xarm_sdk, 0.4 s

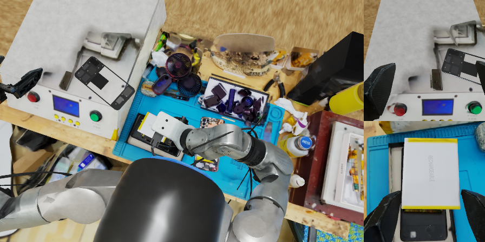R 158 84 78, 5 65 -75, 99 -11 -3, 60. L 163 385 268, 85 0 -53, 0 -100 0, 82. Camera 88 7 702, 18 6 -98, 34 -94 0
right.set_servo_cartesian([158.1, 83.8, 77.7, -177.9, -40.9, 82.0])
right.set_gripper_position(624)
left.set_servo_cartesian([163.5, 384.8, 267.6, -179.9, -57.8, 0.1])
left.set_gripper_position(850)

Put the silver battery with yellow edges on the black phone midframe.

right.set_servo_cartesian([198.0, 154.3, 160.4, -172.5, -46.1, 75.8])
right.set_gripper_position(483)
left.set_servo_cartesian([163.4, 384.8, 267.6, -179.9, -57.9, 0.0])
